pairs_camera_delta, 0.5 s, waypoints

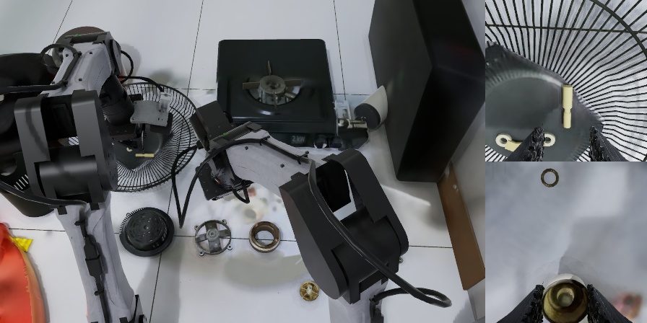R -41 49 860, -13 27 95, 92 -33 22, 31. L -219 -43 887, 17 55 82, -2 83 -56, 32. Camera 779, 0 -56 -83

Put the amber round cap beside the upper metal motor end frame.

R: position x=-1 y=+6 z=+13 rotation rx=+0.4 ry=+0.3 rz=+0.1 grip=-31 | L: rotation rx=-0.1 ry=+0.0 rz=+0.0 grip=-1
